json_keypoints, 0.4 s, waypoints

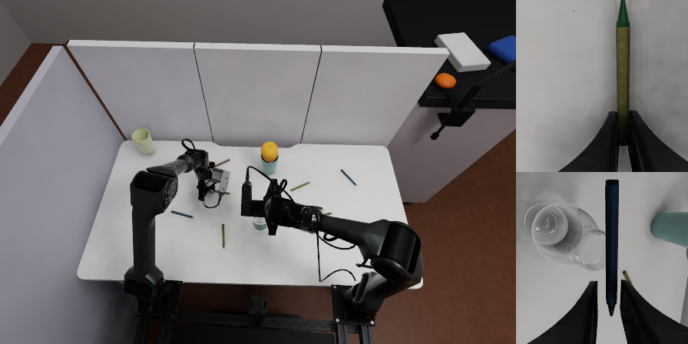R 254 -36 192, 47 7 -88, 88 -1 47, 15. L 395 192 13, -1 -9 -100, -99 15 0, 7. Camera -115 -3 1005, 52 1 -86, 3 -100 1
{"right": {"points": [197.6, -43.6, 298.1, 238.2, -35.5, 184.1, 269.1, -35.8, 200.4]}, "left": {"points": [396.6, 202.5, 132.8, 381.6, 194.1, 13.3, 408.0, 190.1, 13.2]}}

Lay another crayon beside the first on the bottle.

{"right": {"points": [197.9, -69.2, 334.4, 235.5, -59.8, 219.5, 266.1, -66.7, 234.1]}, "left": {"points": [379.4, 183.4, 193.9, 373.2, 177.8, 73.8, 393.0, 175.0, 74.6]}}
